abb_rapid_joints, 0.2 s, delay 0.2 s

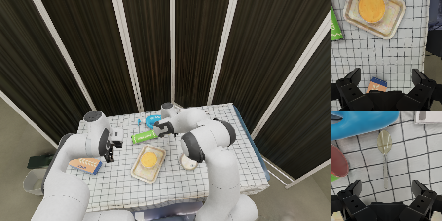R joints 13 30 6 -114 -4 142 -12, 577 -60 68, -2 0 -100, -21 -98 1, 85. L joints 1 -41 -1 -153 1 113 46, 338 254 323, 3 2 -100, -100 2 -3, 85. Camera -109 -22 1158, 65 -3 -76, -8 -100 -3
T_ROB_R: MoveAbsJ [12.6,29.9,5.9,-113.6,-4.4,142.4,-11.8], vmax, fine, tool0;
T_ROB_R: g_MoveTo 84.9;
T_ROB_L: MoveAbsJ [0.7,-40.7,-0.7,-152.7,0.9,113.5,45.9], vmax, fine, tool0;
T_ROB_L: g_MoveTo 84.9;

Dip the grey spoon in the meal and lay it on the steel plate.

T_ROB_R: MoveAbsJ [12.8,31.0,5.8,-112.5,-5.5,143.2,-12.4], vmax, fine, tool0;
